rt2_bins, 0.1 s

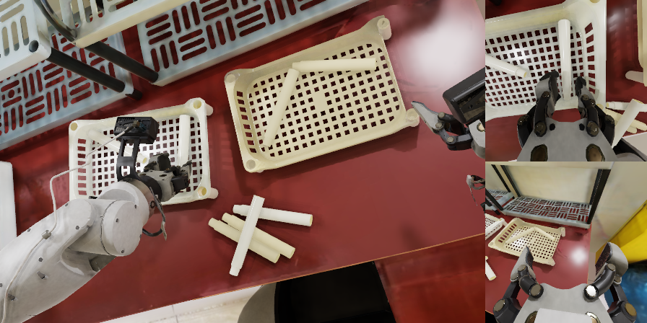R 357 -355 201, 93 24 -28, 26 -97 2, 120. L 394 121 45, 44 -14 -89, -30 -96 0, 30. Camera 169 -267 857, 23 30 -93, -22 -91 -35

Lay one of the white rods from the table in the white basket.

0 128 128 128 128 128 128 0 125 125 142 129 132 126 189
